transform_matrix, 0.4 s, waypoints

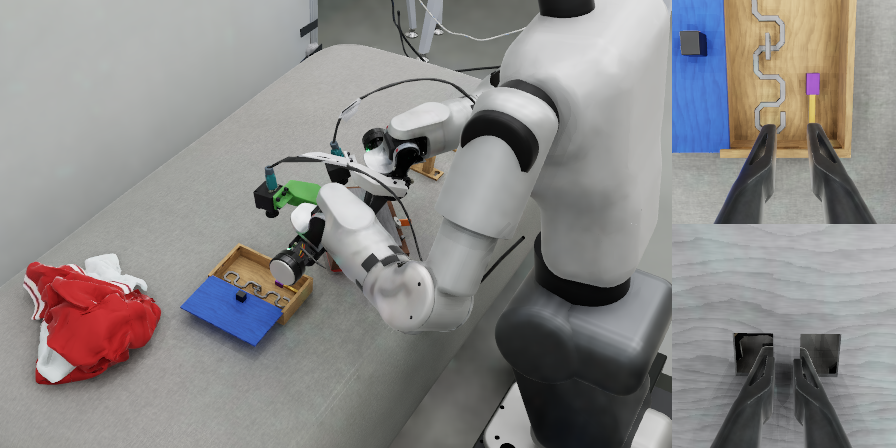R 257 -7 32, 30 15 -94, 67 -73 10, 9. L 277 171 65, 51 -5 -86, -2 -100 4, 15. Camera -232 934 895, 38 -67 -64, -87 -50 1
right matrix: 0.674 0.673 0.305 0.257 0.663 -0.733 0.152 -0.007 0.326 0.099 -0.940 0.032; gripper: 0.009
left matrix: 0.858 -0.017 0.514 0.277 0.007 -0.999 -0.045 0.171 0.514 0.042 -0.857 0.065; gripper: 0.015

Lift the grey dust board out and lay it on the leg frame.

right matrix: 0.759 0.566 0.320 0.258 0.559 -0.820 0.126 -0.052 0.334 0.083 -0.939 0.058; gripper: 0.000
left matrix: 0.858 -0.017 0.514 0.277 0.008 -0.999 -0.046 0.171 0.514 0.044 -0.856 0.065; gripper: 0.016
